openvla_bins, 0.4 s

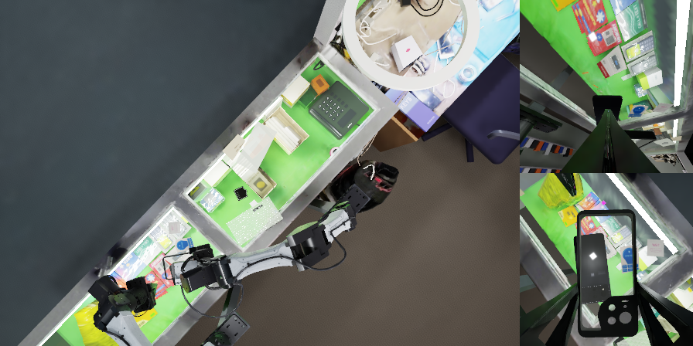R -211 300 1221, -49 11 87, -17 -99 3, 79. L -352 375 1222, 23 -3 97, -29 -96 4, 0. Camera 1321, 0 -4 -100

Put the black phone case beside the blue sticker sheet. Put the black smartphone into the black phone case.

122 135 128 129 128 119 162 128 128 128 127 128 128 0
